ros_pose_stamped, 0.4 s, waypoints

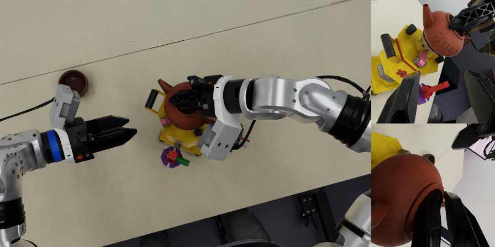R 307 10 227, 28 75 -60, 13 59 79, 6. L 287 99 212, 10 -96 -26, -60 -27 75, 44. Camera 139 34 833, 21 -5 -98, -22 -97 0
right_pose: {position: {x: 0.3071, y: 0.0095, z: 0.2270}, orientation: {x: 0.124, y: 0.887, z: 0.434, w: 0.099}}
right_gripper: {position: 0.0063}
left_pose: {position: {x: 0.2871, y: 0.0992, z: 0.2123}, orientation: {x: 0.762, y: -0.224, z: 0.232, w: 0.561}}
left_gripper: {position: 0.0438}

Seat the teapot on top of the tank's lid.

right_pose: {position: {x: 0.3071, y: 0.0095, z: 0.2292}, orientation: {x: 0.121, y: 0.885, z: 0.437, w: 0.102}}
right_gripper: {position: 0.0000}
left_pose: {position: {x: 0.2870, y: 0.0992, z: 0.2123}, orientation: {x: 0.762, y: -0.223, z: 0.231, w: 0.562}}
left_gripper: {position: 0.0436}
